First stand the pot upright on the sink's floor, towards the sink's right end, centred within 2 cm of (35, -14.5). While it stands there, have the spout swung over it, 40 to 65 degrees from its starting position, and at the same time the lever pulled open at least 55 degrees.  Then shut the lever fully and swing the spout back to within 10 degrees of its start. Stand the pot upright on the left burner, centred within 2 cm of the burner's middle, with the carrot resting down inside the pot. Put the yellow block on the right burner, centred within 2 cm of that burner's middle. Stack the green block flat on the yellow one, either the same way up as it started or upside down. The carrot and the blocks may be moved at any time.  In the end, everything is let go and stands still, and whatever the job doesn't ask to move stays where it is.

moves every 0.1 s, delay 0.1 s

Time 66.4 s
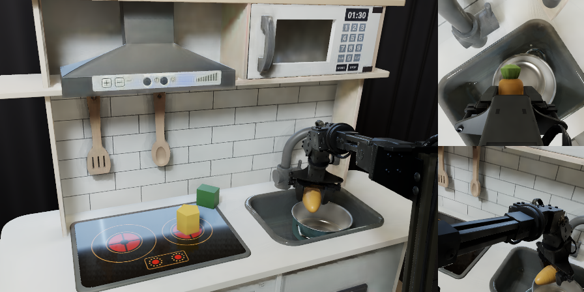C522 R550602425507594534402500520036

R516517500497502501490
R509518500
R508522499
R507522499
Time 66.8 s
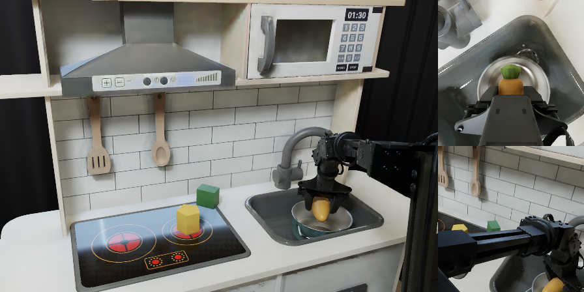C522 R554609425507594533402500520036

R506519498
R505516498
R506513499
R506512499
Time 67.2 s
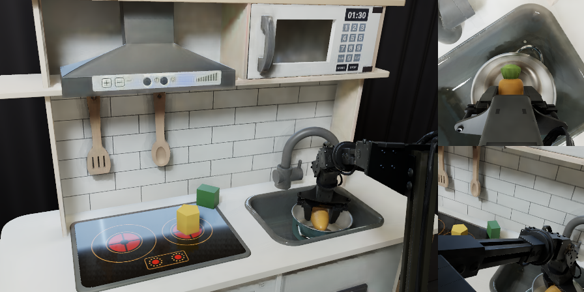C522 R554613425506594533402500519036

R506512499
R507512499
R507512499
R506510499
